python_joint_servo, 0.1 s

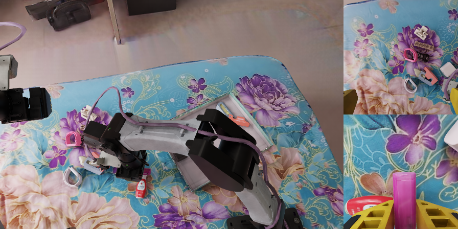R joints 59 121 91 -63 0 -14, 200 79 36, -3 -4 -100, 96 -29 -1, 19. L joints 12 77 99 -84 5 11, 276 295 314, 48 2 -88, 1 -100 -2, 94. Camera -81 19 808, 51 -8 -86, -15 -99 0
right.servo_j([1.025, 2.112, 1.582, -1.092, -0.001, -0.252])
right.gripper.move(0.019)
left.servo_j([0.216, 1.353, 1.735, -1.462, 0.086, 0.189])
left.gripper.move(0.094)

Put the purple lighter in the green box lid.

right.servo_j([0.878, 1.967, 1.568, -1.185, 0.001, -0.153])
right.gripper.move(0.013)
